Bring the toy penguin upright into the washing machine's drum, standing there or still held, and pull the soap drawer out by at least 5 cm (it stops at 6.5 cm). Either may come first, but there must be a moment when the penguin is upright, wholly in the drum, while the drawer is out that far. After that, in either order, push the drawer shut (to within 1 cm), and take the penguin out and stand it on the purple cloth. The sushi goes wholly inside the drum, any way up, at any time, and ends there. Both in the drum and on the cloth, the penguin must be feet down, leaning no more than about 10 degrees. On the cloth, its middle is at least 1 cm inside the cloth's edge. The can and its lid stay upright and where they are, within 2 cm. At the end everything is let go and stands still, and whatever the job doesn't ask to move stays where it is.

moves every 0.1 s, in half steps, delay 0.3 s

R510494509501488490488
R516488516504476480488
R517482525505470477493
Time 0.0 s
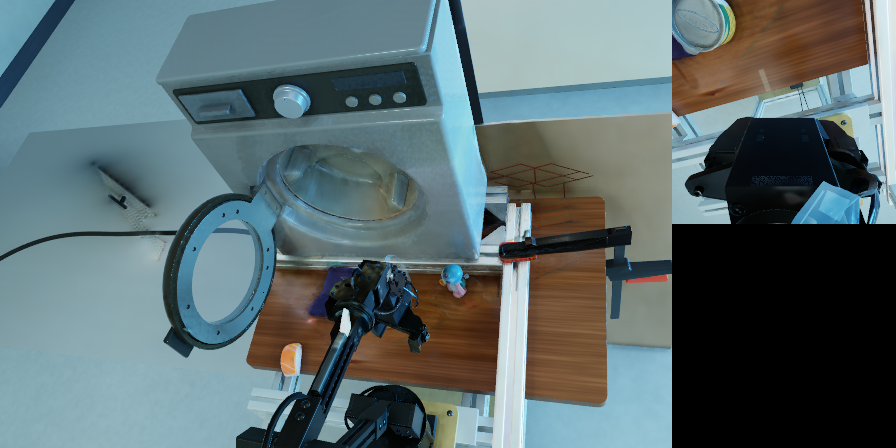C550 R454692341495600494413498550050

R515482526505470478500
R514480530505470478500
R513478532507468479500
R510478533507468477500
R509476532507470477500
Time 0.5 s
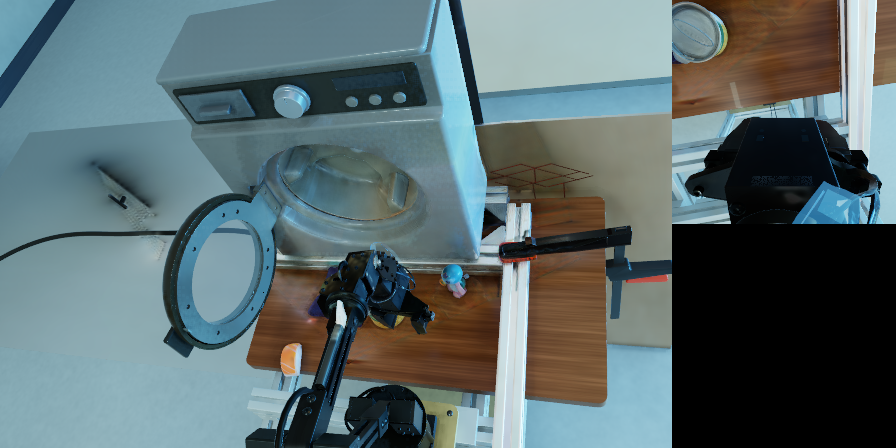C550 R459688347518598499405517528039

R503474535507470479500
R503472537507468477500
R500470540509468478500
R496468539509470478500
R494468538509470478500
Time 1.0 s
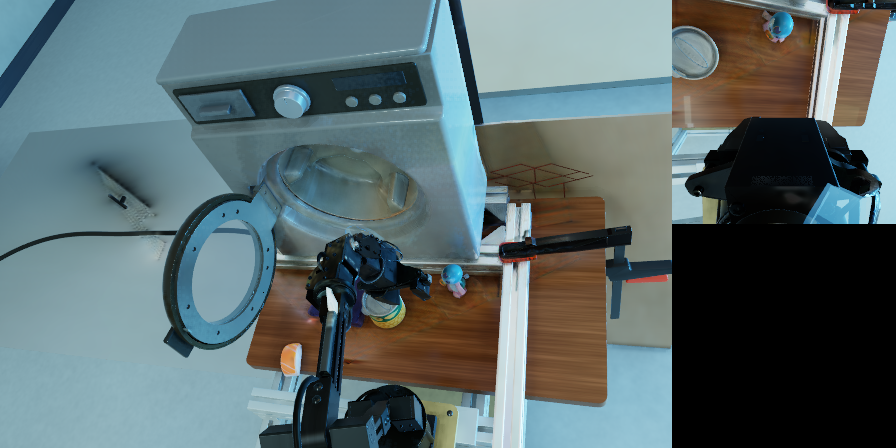C550 R461683355535593512406535506039

R489466541511470478500
R487464540511470478500
R483464541511470478500
R479462539511470478500
R477460539511470478500
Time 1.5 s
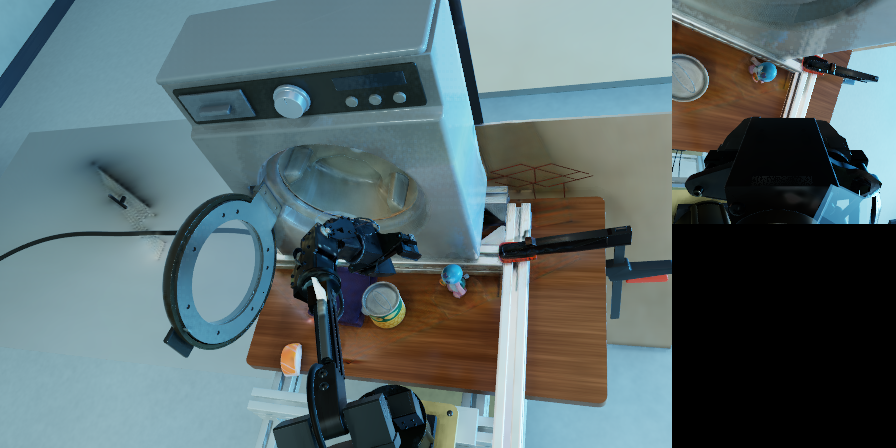C550 R460674366549581533418556486039

R474460536511470478500
R471458537512470481500
R466458535514470482500
R464454534515472480500
R459454531515472480500
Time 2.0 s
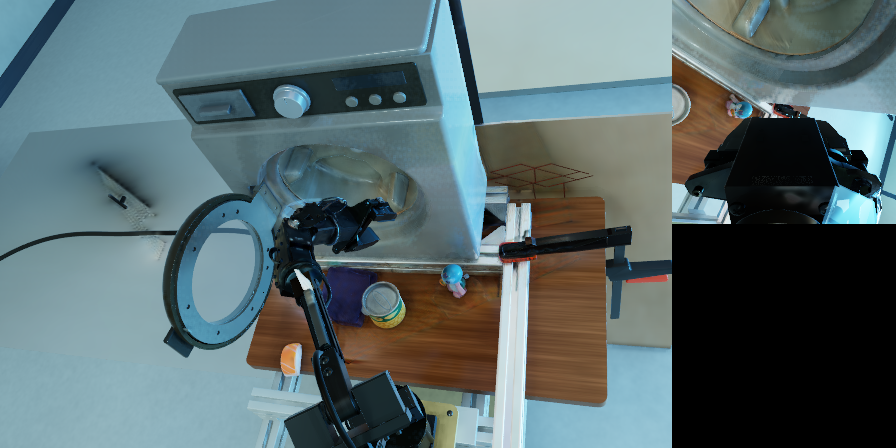C550 R454664376552566555436572474039

R457454530517472480500
R453454527517472480500
R452450524517472480500
R447450521517472480500
R445450520519472481500
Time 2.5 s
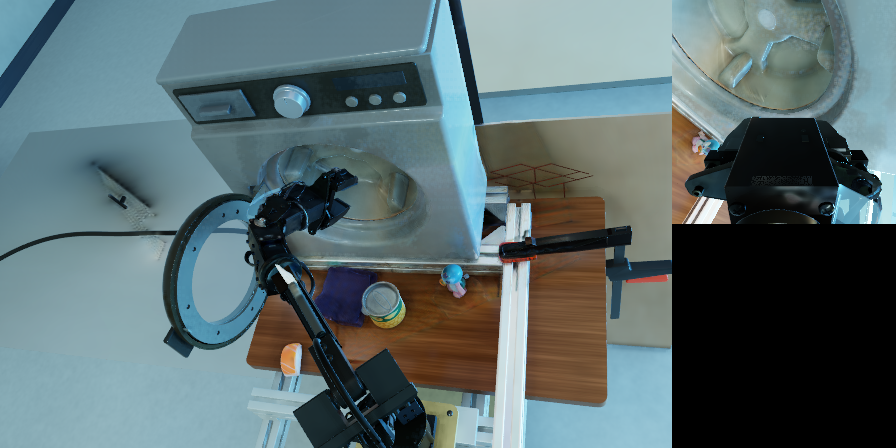C550 R444652384546546576458586473039

R442450517519472481500
R443448513519474481500
R437446511520474483500
R438446509520474483500
R435448506520472483500
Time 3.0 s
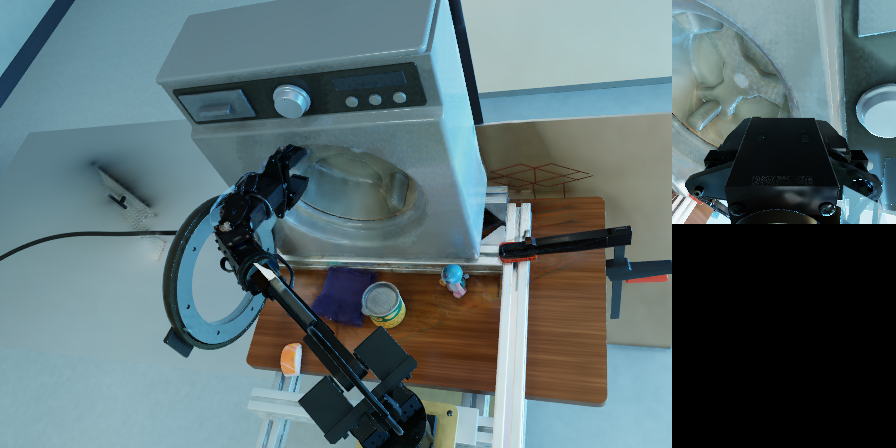C550 R432640389534527590478595480039

R435446506522474484500
R432446514523476482500
R433448520523476482500
R463470530513486492500
R491492533
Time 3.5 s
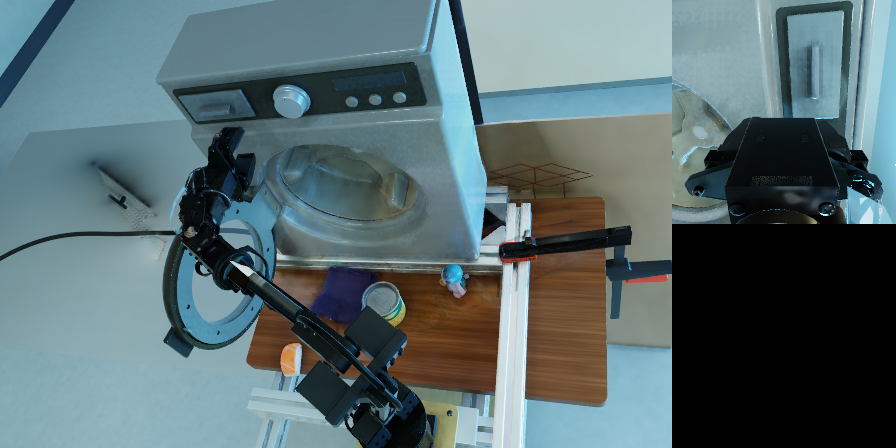C550 R413625393511501599497600499039

R505498531
R510498526
R508498520
R509496518
R508496515
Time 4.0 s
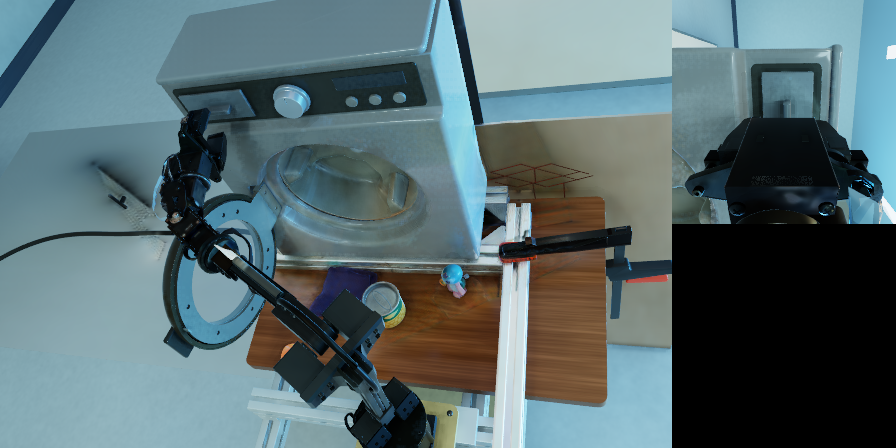C550 R409623399505498600501600502039

R508496513
R508498515
R506496514
R506496508
R506496502
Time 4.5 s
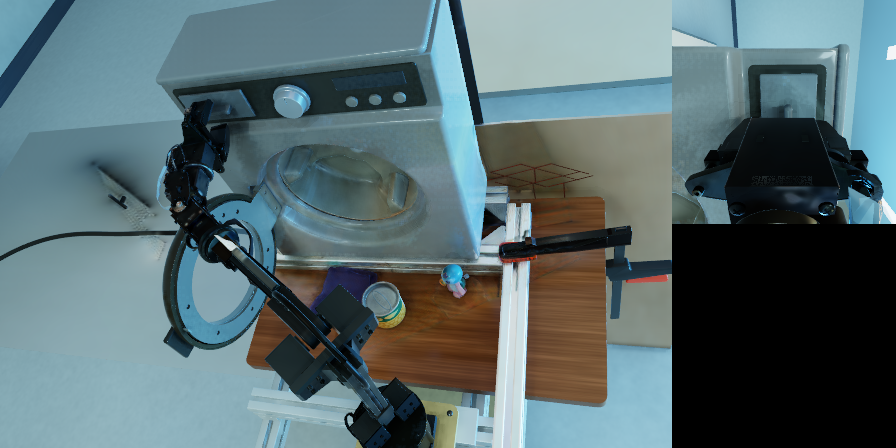C550 R410623403505498600501600502039

R506496500
R506496500
R506496500
R506498502
R504496499
R504498499
R504496499
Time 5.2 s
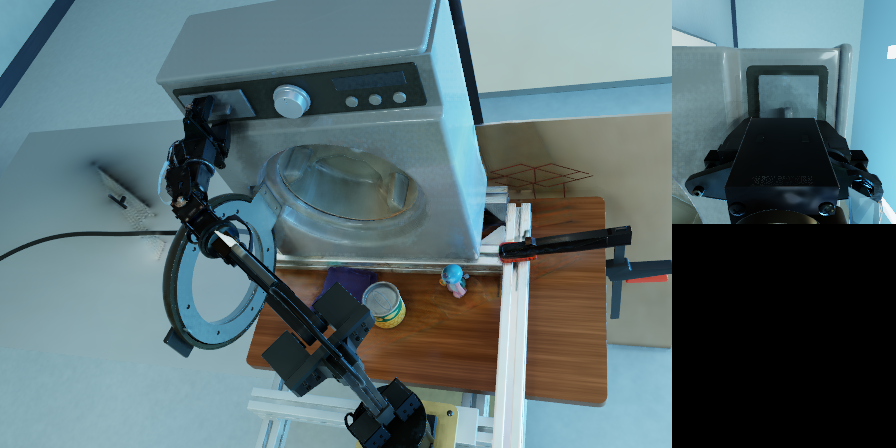C550 R410623403506498600501600502039

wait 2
R500500500501500498461
R500500500501500498461
R500500500500500500476
R502502501500500500494
R502504501498500499494
R502502501500500500494
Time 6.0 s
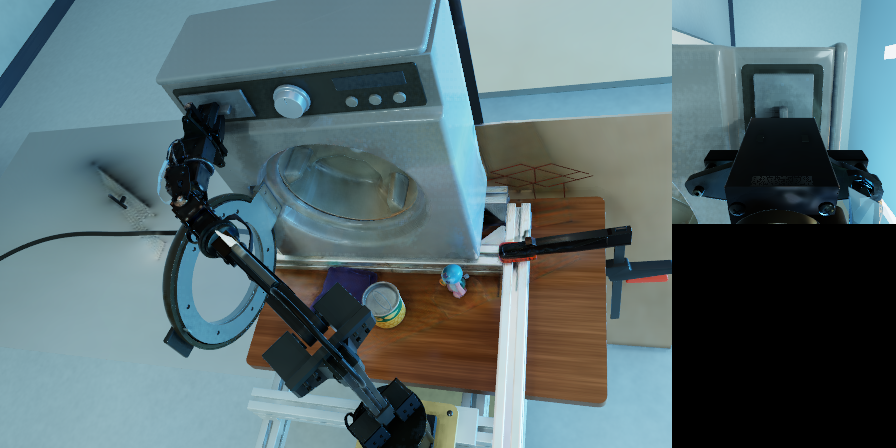C550 R410622403506497600501600503007

R493500475
R488502454
R489506448
R492504466
R494504473
R493506470
R493504470
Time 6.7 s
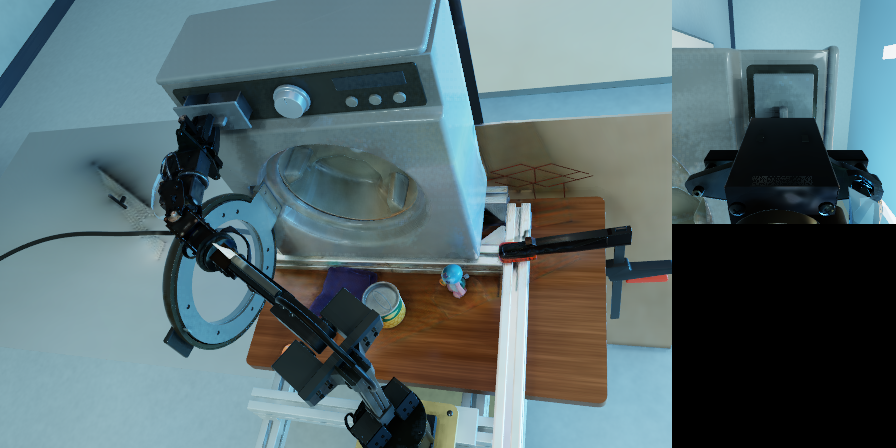C550 R408622396506496600501600504007

R493504475
R494504479
R496504480
R496502480
R496502480
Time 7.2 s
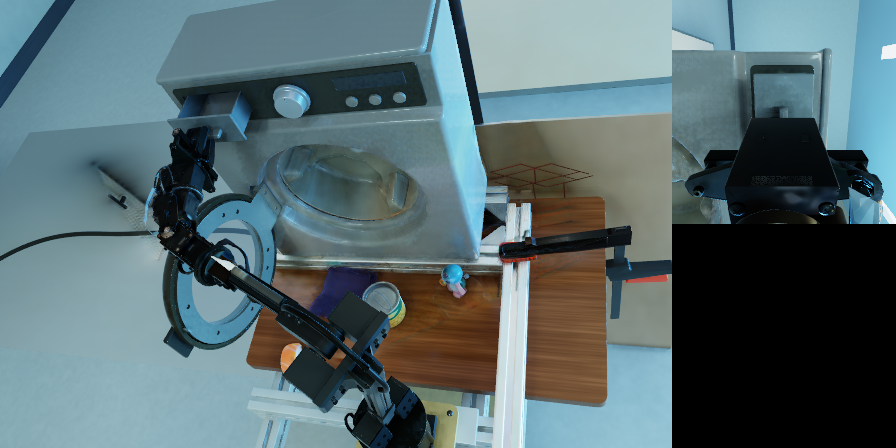C550 R407622392506496600501600504007

R495504482
R496504486
R499504491
R498504493
R497504495
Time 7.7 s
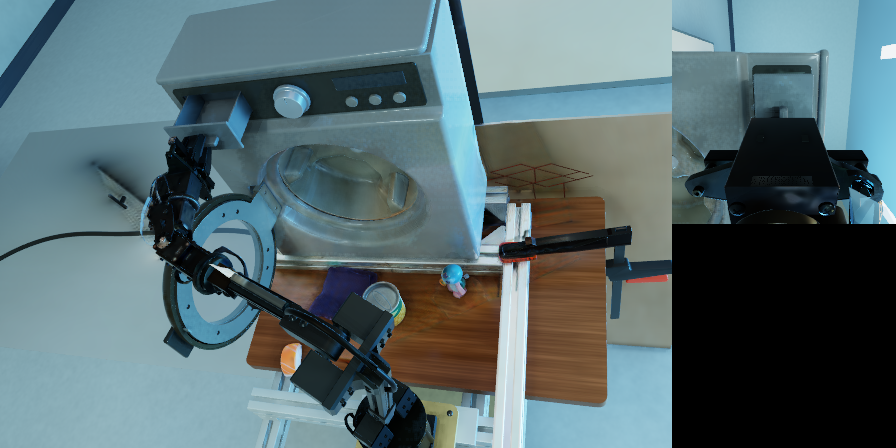C550 R407622389506496600501600504007

R497504495
R500504494
R499504496
hold
hold
hold
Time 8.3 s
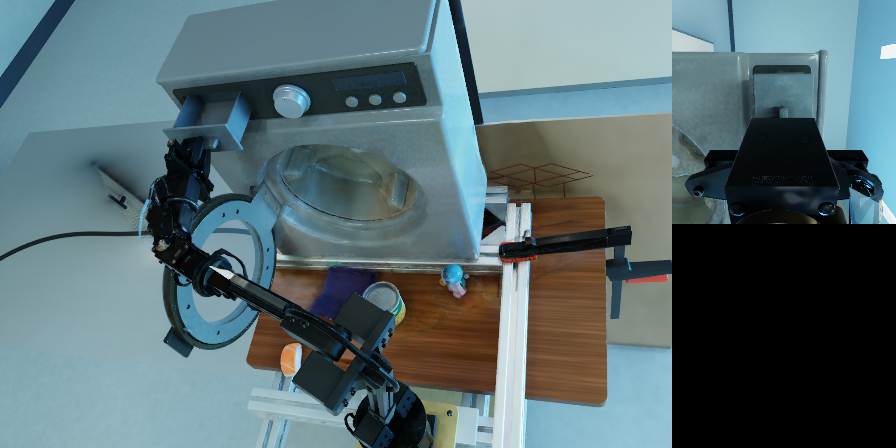C550 R406622388506496600501600504007

R503512472496498499540
R507526446493498496540
R503518457495498496534
R501530484490496497514
R509556497480496496500
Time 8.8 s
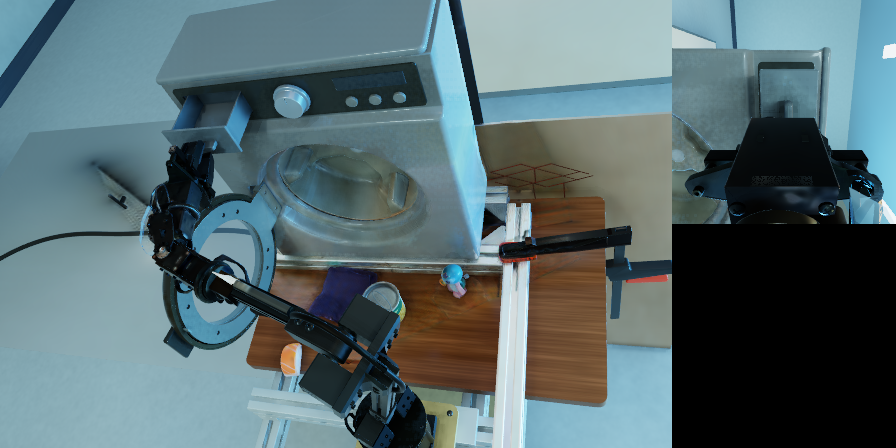C550 R408626382506499600503600501041

R511568497477496493500
R507538498489498496500
R510538507487500500500
R515554513480500504500
R520566515476502503500
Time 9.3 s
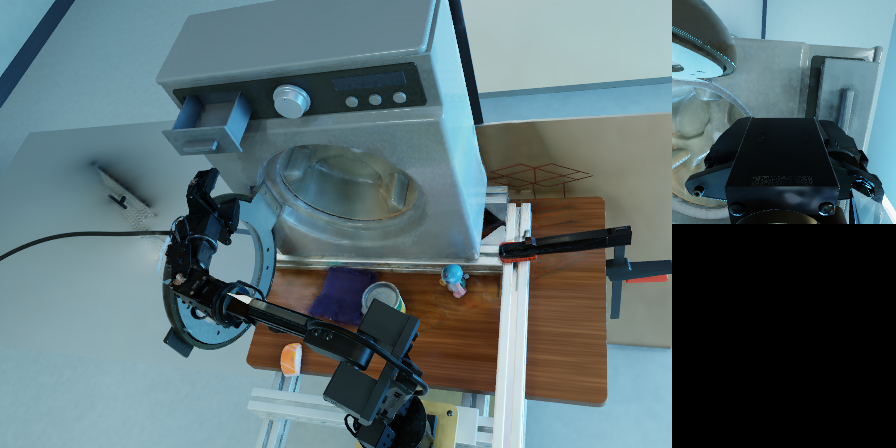C550 R409639379505514599507599486049

R511536510487500502500
R515536511486502506500
R522552516479506512500
R524552516480508508500
R527550515479510512500
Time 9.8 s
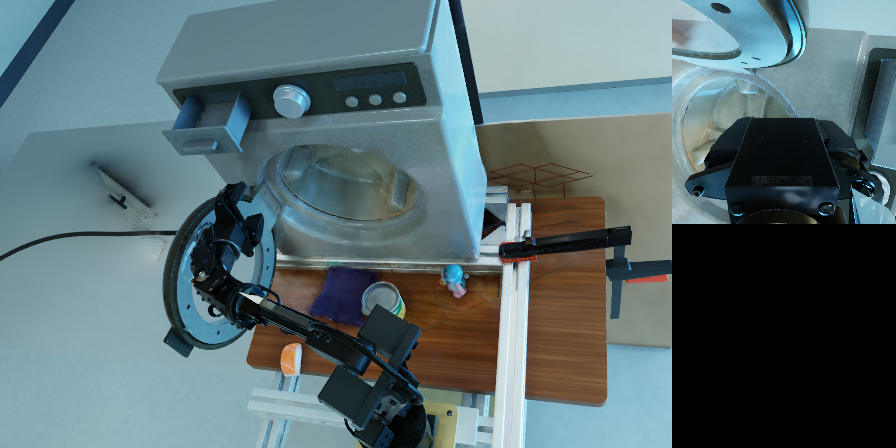C550 R413650381505529596504596471049

R531556514475512517500
R525540514484510512500
R525540512485512514500
R532552512480516523500
R524536510486510512500
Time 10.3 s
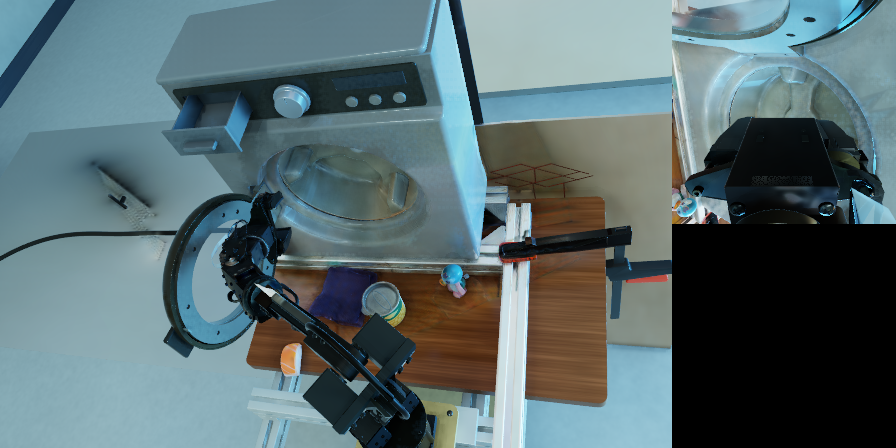C550 R421664384510549587489587452049

R525532508489512513500
R531544508486518525500
R541550505483522526500
R541546505485524527500
R539544502487524527500
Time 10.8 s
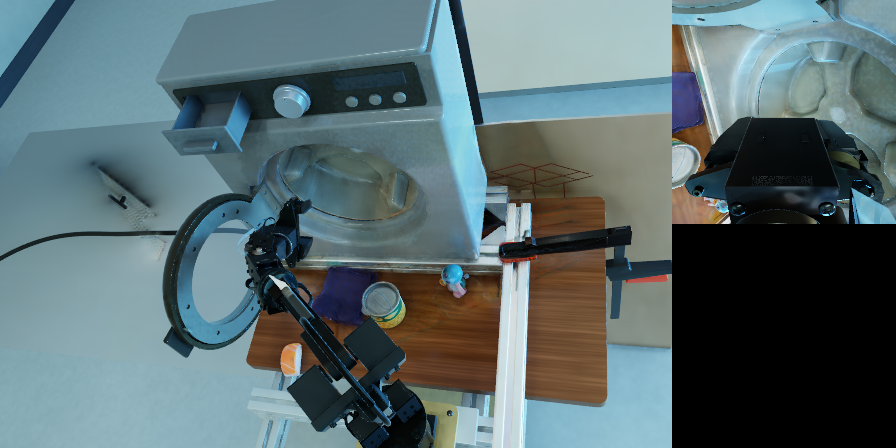C550 R427675385511562578471577443049

R540544500489526526500
R538538500491528527500
R538536500491528527500
R539534498494528525500
R537532495496528526500
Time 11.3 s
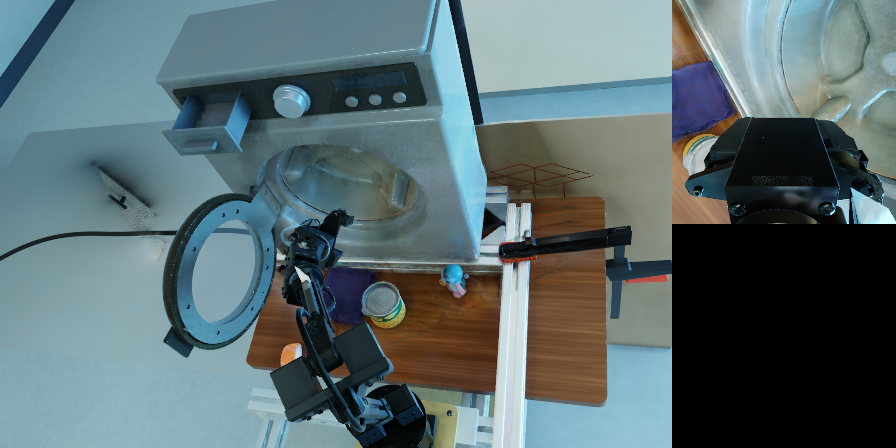C550 R437687384511574567441559445049

R537528495498530525500
R539526496501530523500
R537526495501532523500
R540524494501532521500
R540520494503534522500
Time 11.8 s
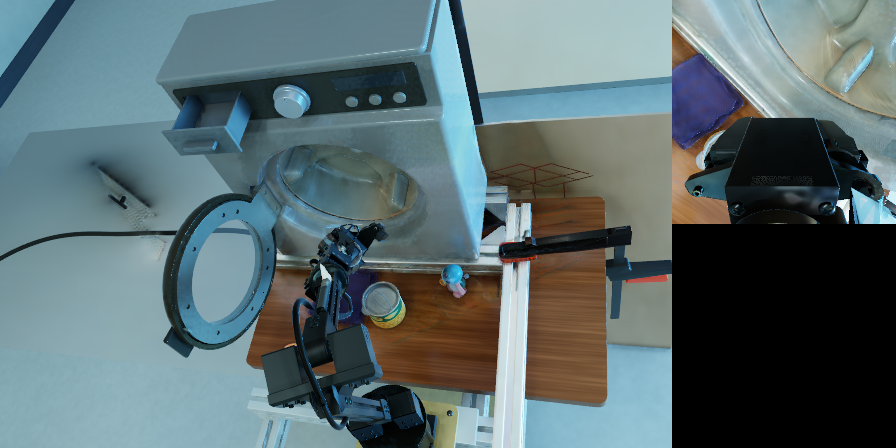C550 R447695382510579561415538463049

R540518494506534521500
R538516493505532516500
R534514492504528514500
R527510496505522510500
R516502501504512506500
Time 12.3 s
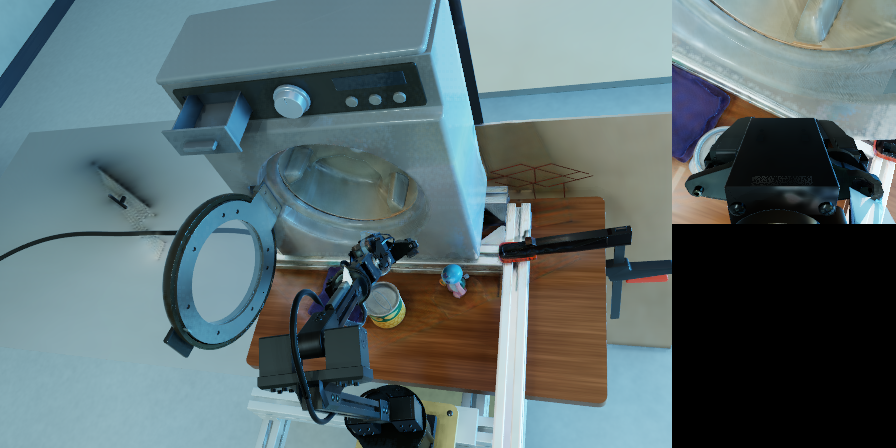C550 R455700379512580559403523488049

R514502502503508503500
R516502503505510504500
R516504501504512506500
R515504501504512506500
R516504501504512506500
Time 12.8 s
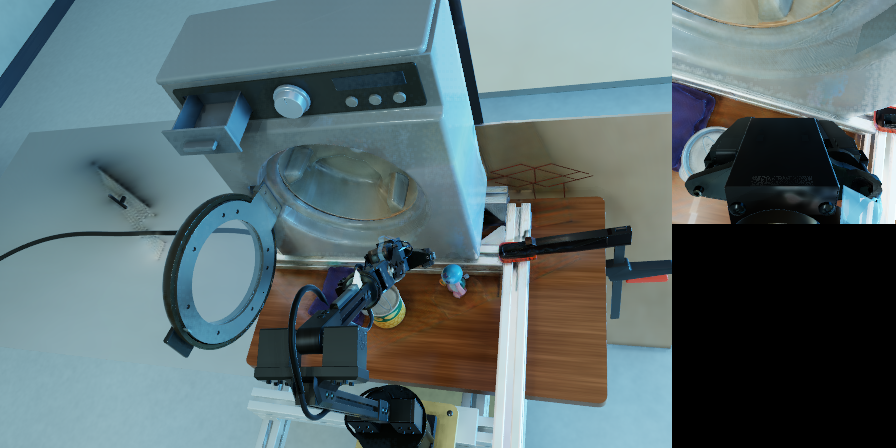C550 R459703377514580558401517502049

R516504501505512504500
R512502502503508503500
R507498504
R504498506
R504496506
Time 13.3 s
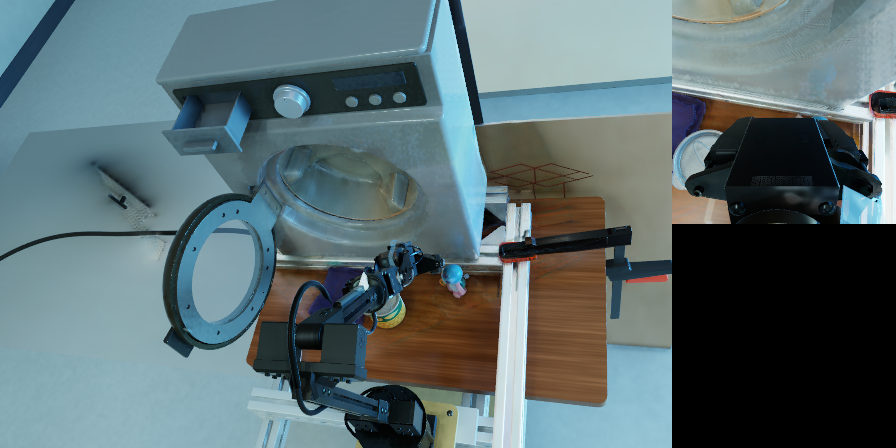C550 R462704376516580558401513510049

R506498506
R506496506
R503496505
R501498504
hold
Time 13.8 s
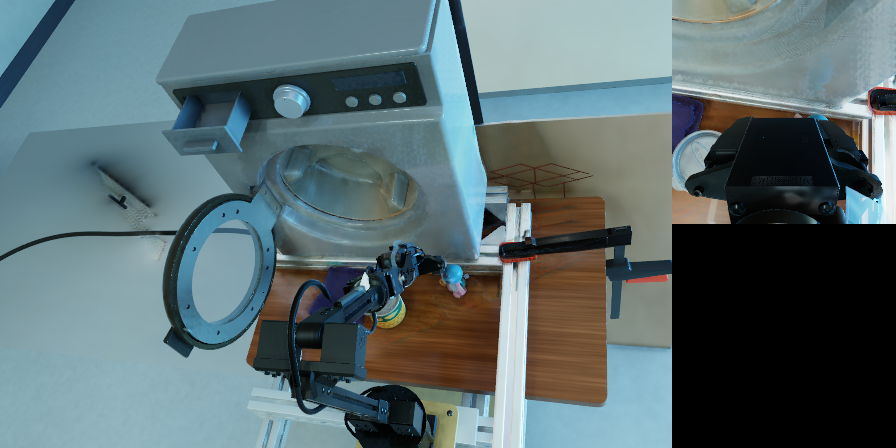C550 R462704376516580558401512511049

hold
hold
hold
R518508495504516506500
R535516490507530511500
